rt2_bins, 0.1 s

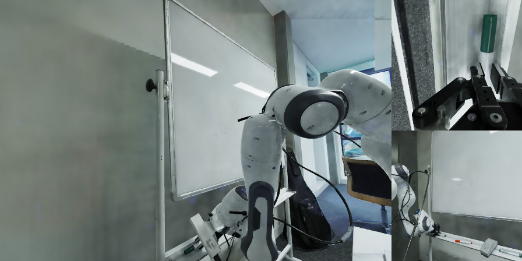R 620 178 29, 68 -3 -73, 73 -3 68, 18. Camera 118 689 439, 70 -71 8, -71 -70 -3

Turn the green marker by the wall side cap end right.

0 126 128 128 128 137 128 254
